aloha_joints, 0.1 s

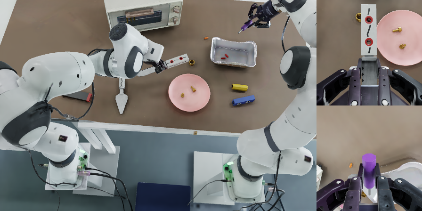R joints -16 19 8 -101 27 120 18, 657 -404 113, 10 44 -89, -61 -68 -40, 20. L joints -13 -12 -39 -142 -43 156 54, 380 3 127, 19 -44 -88, -91 -40 0, 30. Camera -223 -1 1111, 38 1 -92, 7 -100 2
[-0.224, -0.218, -0.674, -2.478, -0.752, 2.727, 0.936, 0.34, -0.276, 0.327, 0.133, -1.768, 0.468, 2.098, 0.306, 0.22]

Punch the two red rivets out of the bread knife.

[-0.227, -0.238, -0.671, -2.489, -0.755, 2.724, 0.936, 0.00, -0.211, 0.428, 0.087, -1.643, 0.360, 2.035, 0.581, 0.00]
